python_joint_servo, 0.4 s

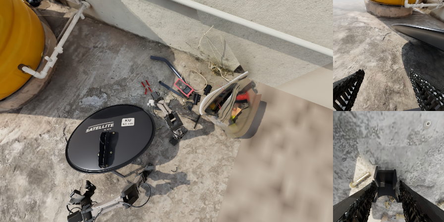R joints -16 107 67 -45 -7 -49, 340 -304 17, 12 8 -99, 54 -84 0, 51. L joints 63 91 94 -60 50 47, 278 497 297, 83 -4 -55, -1 -100 4, 94. Camera 95 -166 1301, 12 -12 -99, -74 -68 0
right.servo_j([-0.273, 1.869, 1.177, -0.782, -0.114, -0.849])
right.gripper.move(0.051)
left.servo_j([1.106, 1.590, 1.643, -1.056, 0.866, 0.821])
left.gripper.move(0.094)

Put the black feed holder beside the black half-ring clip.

right.servo_j([-0.277, 1.867, 1.167, -0.773, -0.134, -0.851])
right.gripper.move(0.009)
